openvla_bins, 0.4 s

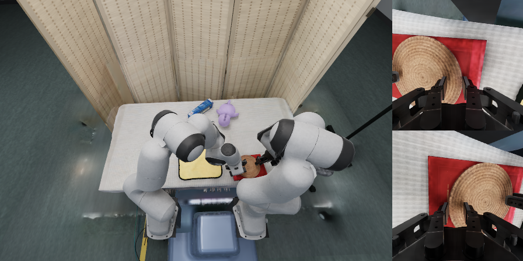R 406 208 1158, -32 56 76, -93 -1 -38, 26. L 265 237 1148, 34 44 83, -92 35 19, 26. Camera 1135, -1 -53 -85

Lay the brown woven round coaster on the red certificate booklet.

130 127 126 128 128 127 125 126 127 126 129 128 128 127
